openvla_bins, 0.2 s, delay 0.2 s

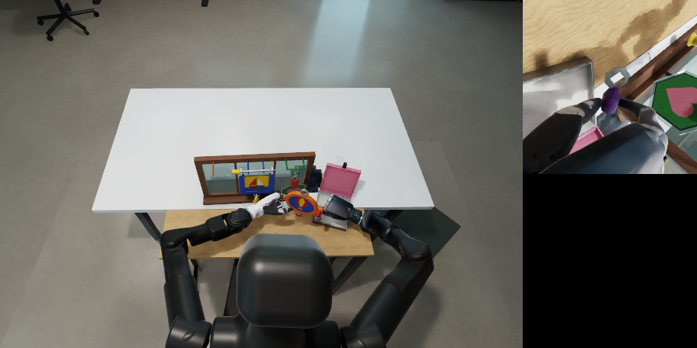R 238 149 1253, -51 9 86, -76 -50 -40, 16, tips 1 92 167, 1 132 180, -12 97 120, -32 101 120, -51 103 118. L 118 124 1151, 93 30 -22, 37 -70 61, 12, tips -13 114 154, -13 154 160, 5 116 106, 20 117 104, 41 119 104. Camera 1200, 1 -56 -83

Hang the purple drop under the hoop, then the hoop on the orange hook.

123 132 123 115 115 150 0 128 128 128 128 128 128 128 128 128 128 128 128 128 128 128 145 133 125 101 126 126 0 128 128 128 128 128 128 128 128 128 128 128 128 128 128 128
